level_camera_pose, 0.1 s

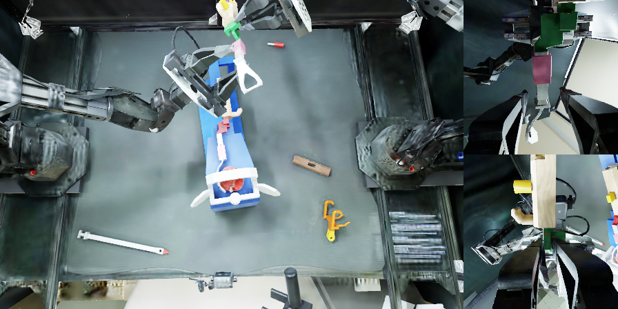R 20 471 376, -81 58 -9, 57 73 -37, 8. L 10 467 295, 78 -53 34, -63 -69 36, 36. Camera 812, 1 97 25, 100 -1 0
R505618344419558491557573463008 L503617324578447534437431536036

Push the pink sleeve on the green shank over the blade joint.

R505618344419558491557573463000 L503619329581455538442428537036
